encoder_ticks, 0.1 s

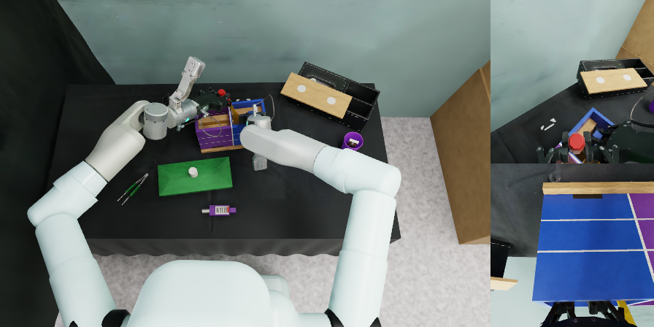R joints 95 17 -118 -72 -45 -15 41, 629 -58 142, 64 8 -76, -12 99 1, 16. L joints -75 34 79 -74 -85 27 -2, 638 28 250, 61 -63 -48, -63 -75 18, 19. Camera 46 -43 1177, 37 0 -93, 0 -100 -1
3133,2243,708,1231,1537,1878,2517,16,1197,2430,2941,1204,1080,2354,2025,19

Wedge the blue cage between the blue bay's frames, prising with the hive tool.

3129,2241,706,1234,1536,1879,2515,0,1197,2430,2941,1204,1080,2354,2025,0
